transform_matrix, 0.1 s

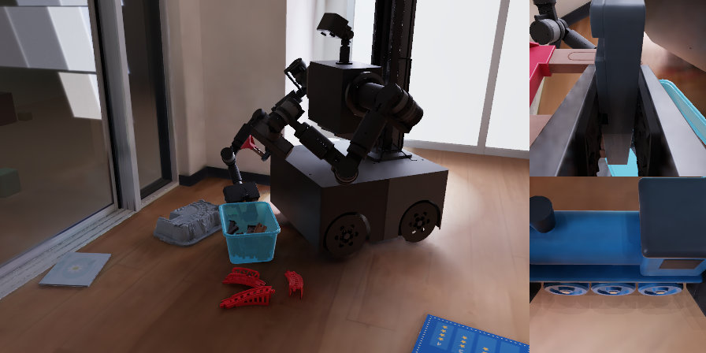R 348 -194 36, -8 72 -69, 99 11 0, 66. L 349 80 436, -22 -81 -55, -64 54 -54, 11. Camera 944 1683 950, -32 -88 -34, -94 34 0
right matrix: -0.080 0.994 -0.081 0.348 0.685 0.114 0.720 -0.194 0.724 0.002 -0.689 0.036; gripper: 0.066
left matrix: -0.736 -0.639 -0.224 0.349 -0.227 0.545 -0.807 0.080 0.638 -0.544 -0.546 0.436; gripper: 0.011

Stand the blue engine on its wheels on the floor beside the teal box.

right matrix: -0.080 0.993 -0.084 0.347 0.681 0.116 0.723 -0.193 0.728 0.000 -0.685 0.027; gripper: 0.064
left matrix: -0.736 -0.638 -0.224 0.349 -0.227 0.544 -0.808 0.080 0.637 -0.544 -0.546 0.436; gripper: 0.000
